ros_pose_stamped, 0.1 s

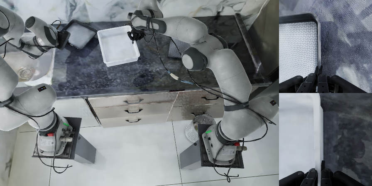R 620 56 69, -10 26 -96, 29 -92 -28, 5. L 599 513 48, 37 -22 -90, -80 42 -43, 4. Camera -280 -11 1125, 44 1 -90, 5 -100 1
right_pose: {position: {x: 0.6200, y: 0.0555, z: 0.0690}, orientation: {x: -0.978, y: -0.153, z: 0.028, w: 0.138}}
right_gripper: {position: 0.0052}
left_pose: {position: {x: 0.5993, y: 0.5128, z: 0.0478}, orientation: {x: -0.504, y: 0.836, z: -0.192, w: 0.104}}
left_gripper: {position: 0.0037}

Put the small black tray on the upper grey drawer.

right_pose: {position: {x: 0.6182, y: 0.0523, z: 0.0898}, orientation: {x: -0.978, y: -0.155, z: 0.026, w: 0.137}}
right_gripper: {position: 0.0000}
left_pose: {position: {x: 0.5825, y: 0.5168, z: 0.0743}, orientation: {x: -0.499, y: 0.840, z: -0.184, w: 0.107}}
left_gripper: {position: 0.0000}
